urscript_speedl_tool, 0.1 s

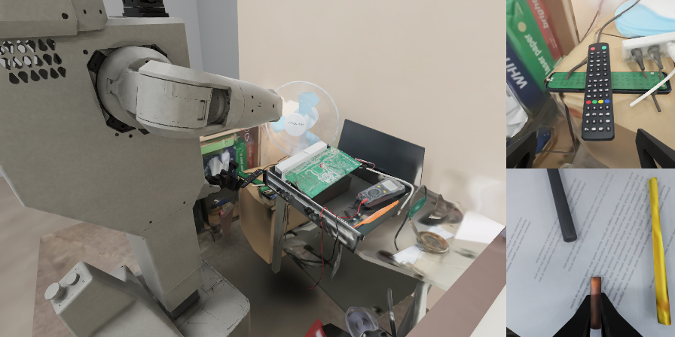R -426 502 1034, -30 85 43, 80 -1 60, 8. L -87 740 1068, 43 41 80, 82 18 -54, 80. Camera 638, 0 54 84, 100 0 0

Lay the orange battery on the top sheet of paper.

speedl(in_tool([0.001, -0.006, 0.012, 0.00, 0.00, 0.00]), a=5) # right
rq_move(248) # right
speedl(in_tool([0.000, 0.000, 0.000, 0.00, 0.00, 0.00]), a=5) # left
rq_move(25) # left
